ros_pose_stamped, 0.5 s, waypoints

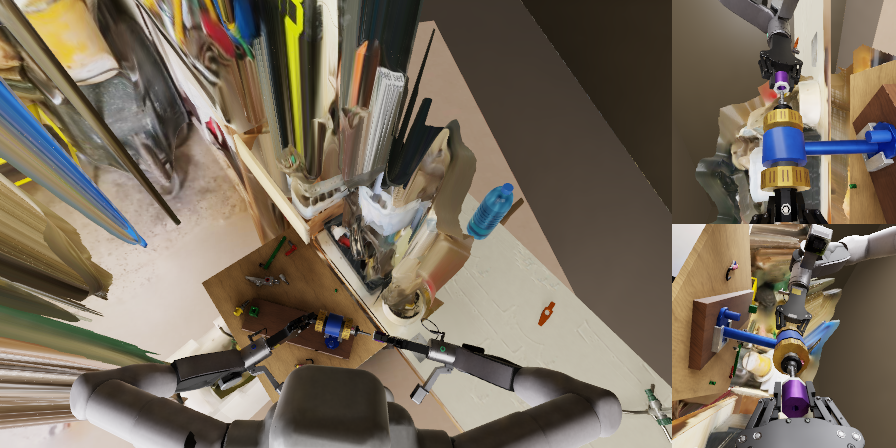R 278 -103 97, 21 98 1, -25 4 97, 27. L 318 87 99, 58 -81 -1, -1 1 -100, 24. Camera 37 12 1202, 47 2 -88, 5 -100 1
right_pose: {position: {x: 0.2779, y: -0.1033, z: 0.0969}, orientation: {x: -0.016, y: 0.704, z: 0.691, w: 0.163}}
right_gripper: {position: 0.0272}
left_pose: {position: {x: 0.3178, y: 0.0868, z: 0.0993}, orientation: {x: -0.218, y: 0.675, z: -0.671, w: 0.216}}
left_gripper: {position: 0.0241}

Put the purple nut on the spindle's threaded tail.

right_pose: {position: {x: 0.2787, y: -0.0932, z: 0.0970}, orientation: {x: -0.019, y: 0.703, z: 0.691, w: 0.166}}
right_gripper: {position: 0.0000}
left_pose: {position: {x: 0.3178, y: 0.0869, z: 0.0992}, orientation: {x: -0.218, y: 0.675, z: -0.671, w: 0.216}}
left_gripper: {position: 0.0000}
